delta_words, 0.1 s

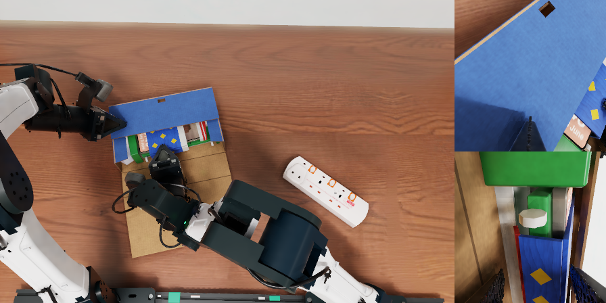R -152 712 290, -23 33 92, -13 -94 30, 50. L -258 670 354, 68 68 27, 68 -45 -58, 0. Camera 750, -1 92 39, 100 1 0

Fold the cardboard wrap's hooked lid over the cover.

R left 7 up 2 away 4 ccw 1 tipleft 2 open 1 L left 2 down 9 near 7 tipnear 2 ccw 1 tipleft 2
